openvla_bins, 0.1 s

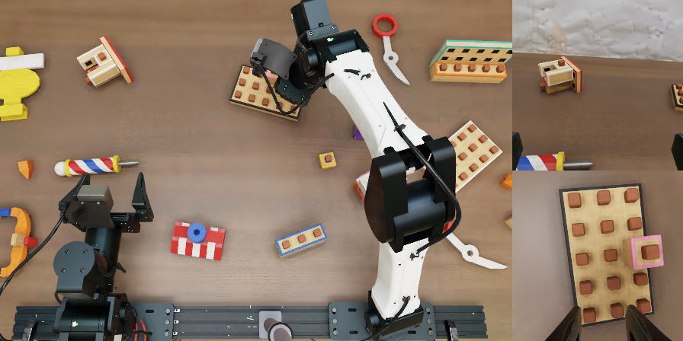R 57 -174 876, -31 2 95, 40 -90 15, 31. L -252 16 765, 2 -90 43, 100 0 -5, 96. Camera 896, 1 -29 -96

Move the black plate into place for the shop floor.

125 124 129 125 130 123 81 128 128 128 128 128 128 255
